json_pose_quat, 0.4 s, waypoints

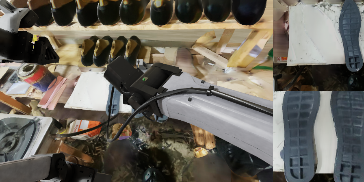R 295 66 149, 57 9 -82, 10 -99 -5, 93. L 268 357 316, 49 1 -87, 3 -100 1, 93. Camera 42 1 556, 53 21 -82, 21 -97 -11
{"right": {"position": [0.295, 0.066, 0.149], "rotation": [0.036, -0.952, -0.040, -0.301], "gripper": 0.093}, "left": {"position": [0.268, 0.357, 0.316], "rotation": [0.000, -0.968, -0.017, -0.252], "gripper": 0.093}}

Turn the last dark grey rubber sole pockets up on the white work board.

{"right": {"position": [0.296, -0.056, 0.182], "rotation": [0.012, -0.961, -0.044, -0.272], "gripper": 0.094}, "left": {"gripper": 0.094}}
